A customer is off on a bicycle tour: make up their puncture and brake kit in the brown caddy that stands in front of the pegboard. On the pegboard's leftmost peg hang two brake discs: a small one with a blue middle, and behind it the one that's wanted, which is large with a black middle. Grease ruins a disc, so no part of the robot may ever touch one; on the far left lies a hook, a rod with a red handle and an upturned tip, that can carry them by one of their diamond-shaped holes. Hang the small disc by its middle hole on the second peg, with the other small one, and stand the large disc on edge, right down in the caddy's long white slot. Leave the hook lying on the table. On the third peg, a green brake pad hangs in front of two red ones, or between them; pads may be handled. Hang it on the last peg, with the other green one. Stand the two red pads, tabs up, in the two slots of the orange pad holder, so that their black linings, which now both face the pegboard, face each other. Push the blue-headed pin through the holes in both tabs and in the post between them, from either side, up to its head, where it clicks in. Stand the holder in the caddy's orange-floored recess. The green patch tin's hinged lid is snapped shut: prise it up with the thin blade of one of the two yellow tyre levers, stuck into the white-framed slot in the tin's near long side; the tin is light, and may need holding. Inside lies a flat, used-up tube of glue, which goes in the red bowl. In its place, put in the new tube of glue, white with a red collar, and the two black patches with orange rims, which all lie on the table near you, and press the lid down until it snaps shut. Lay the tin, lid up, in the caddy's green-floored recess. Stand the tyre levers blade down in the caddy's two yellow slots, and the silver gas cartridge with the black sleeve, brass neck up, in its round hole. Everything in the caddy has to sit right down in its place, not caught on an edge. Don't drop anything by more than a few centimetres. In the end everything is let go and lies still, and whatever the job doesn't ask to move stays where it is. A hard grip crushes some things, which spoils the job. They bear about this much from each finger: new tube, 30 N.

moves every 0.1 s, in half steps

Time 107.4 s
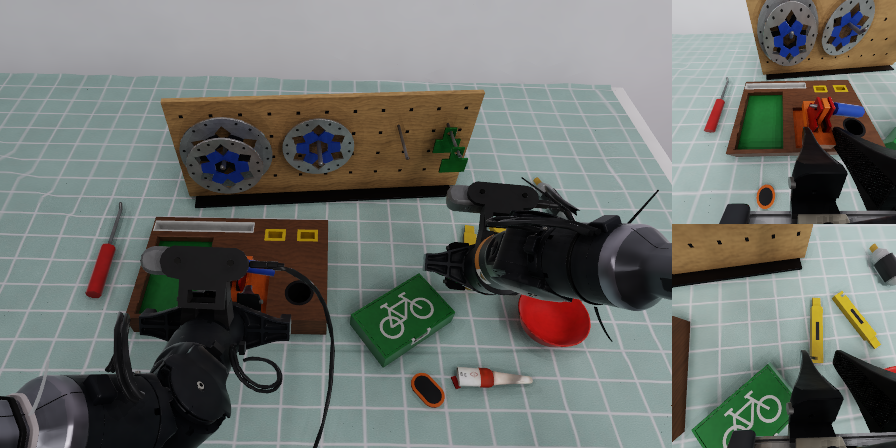C551 R550630335508583555599499488036 L476621319502562578600501497029

R504508516506506503500 L501508510
R502506514506504503500 L503510509
R504506516505506506500 L503510509
R504506516504506504500 L504510510
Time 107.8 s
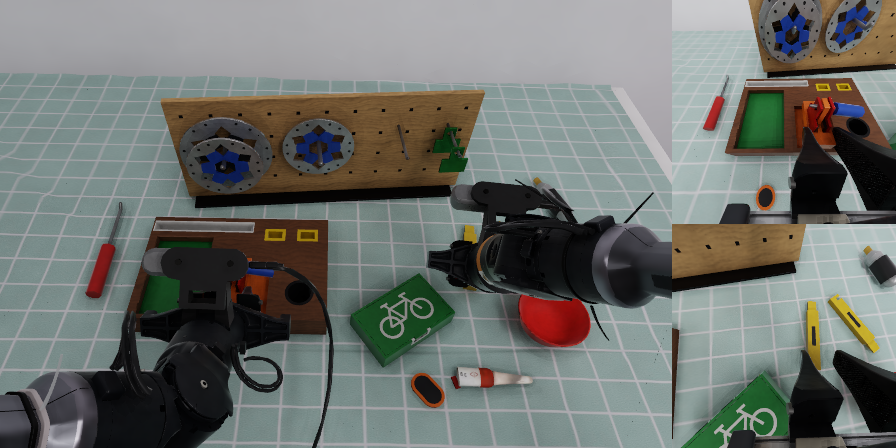C551 R552631337510582557599498485036 L476623319501563578600501498029

R504508516504506504500 L503510509499498499490
R501506513504504504500 L503510509
R498502510504502504500 L503506506
R494500505504500504500 L504504507
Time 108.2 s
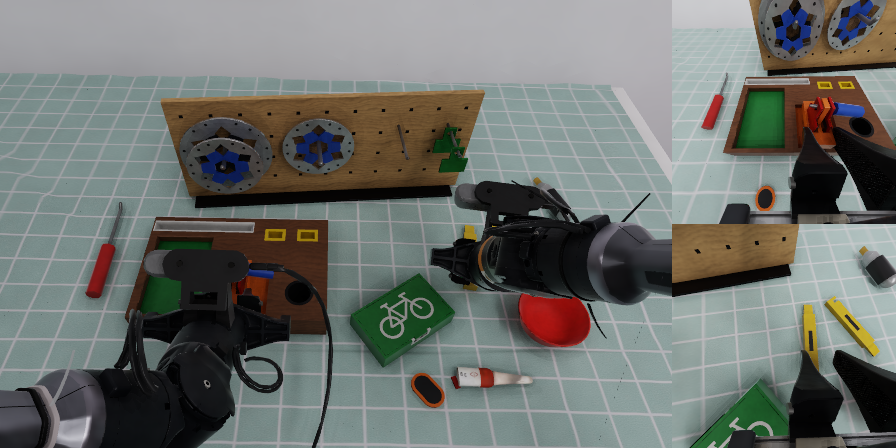C551 R553632338511581558598499483036 L476624320500563578600501499029

R493500504 L504502507
R493500501 L504500507
R492502500 L504500507
R494502500 L503500506
